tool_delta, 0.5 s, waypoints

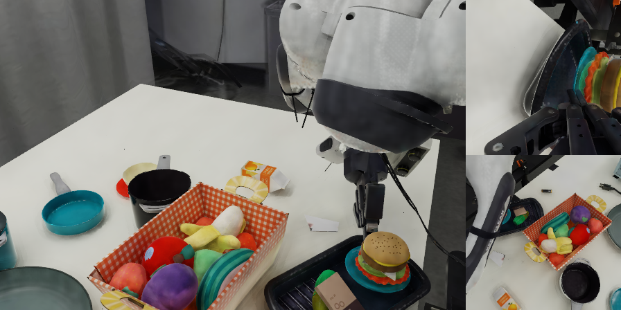R 229 507 564, -4 56 -82, -4 -83 -56, 3. Camera 556, 0 52 86, 100 0 0

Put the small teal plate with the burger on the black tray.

R499484510512499501497
